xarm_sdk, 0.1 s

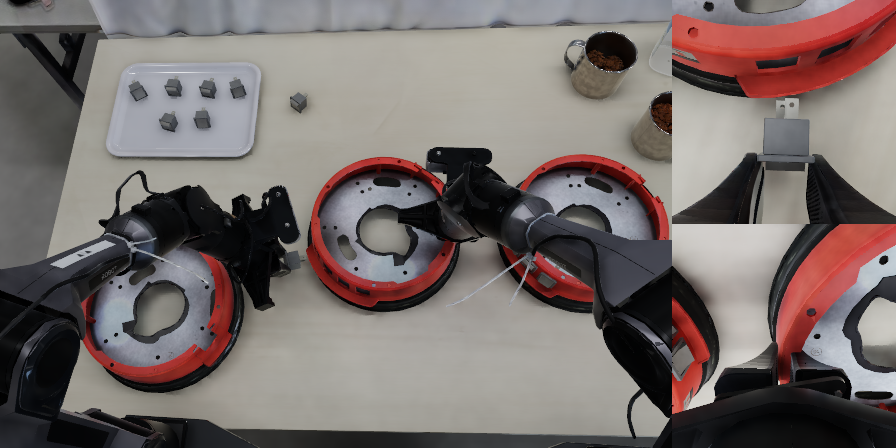R 330 -101 63, 25 -2 -97, 3 100 -2, 8. L 262 151 69, 9 -36 -93, -95 -31 3, 24. Camera 0 1 853, 38 8 -92, 6 -100 -7
right.set_servo_cartesian([330.0, -100.7, 62.9, -179.1, 14.4, 178.7])
right.set_gripper_position(72)
left.set_servo_cartesian([262.4, 150.7, 68.9, 178.4, -21.6, -71.1])
left.set_gripper_position(202)

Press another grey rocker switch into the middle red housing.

right.set_servo_cartesian([328.3, -103.8, 52.7, -178.6, 13.6, 177.8])
right.set_gripper_position(0)
left.set_servo_cartesian([262.6, 146.5, 68.0, 177.9, -21.7, -70.8])
left.set_gripper_position(149)
